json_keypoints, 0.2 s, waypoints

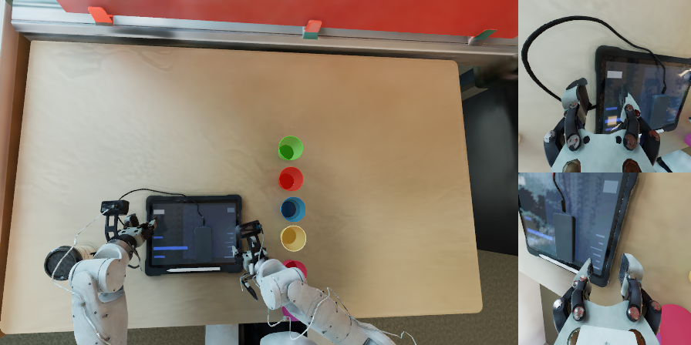R 329 157 48, 32 39 -86, 23 -91 -33, 48. L 414 452 47, 49 -21 -85, 7 -96 28, 53. Camera 448 199 1008, 12 -10 -99, -1 -99 10
{"right": {"points": [290.3, 109.5, 151.1, 320.9, 188.1, 59.1, 336.5, 125.5, 36.3]}, "left": {"points": [354.5, 477.0, 149.0, 416.3, 417.5, 57.5, 410.9, 487.3, 37.4]}}

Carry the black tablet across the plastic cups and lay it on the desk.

{"right": {"points": [290.1, 109.3, 150.8, 320.8, 187.9, 59.0, 336.4, 125.6, 36.1]}, "left": {"points": [356.5, 476.1, 149.9, 418.3, 416.5, 58.6, 413.2, 486.4, 38.5]}}
